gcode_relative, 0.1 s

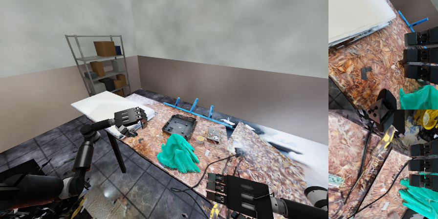R 201 -258 94, 24 -22 -94, -83 -54 -8, 65, tips -112 -57 136, -124 -130 138, -100 -151 138, -74 -168 130. L 582 165 148, 29 -9 -95, 78 -55 29, 46, tips -111 63 133, -111 116 134, -87 135 133, -63 154 127. Base. Camera 34 1 679, 83 0 -55, 0 -100 0

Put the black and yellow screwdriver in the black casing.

T1 G91 G1 X0.0 Y0.0 Z0.0 A0.0 B0.0 C0.0 S64.1
T2 G91 G1 X0.0 Y0.0 Z0.0 A0.0 B0.0 C0.0 S45.5
M100 (base) 5.2 -0.6 0.2
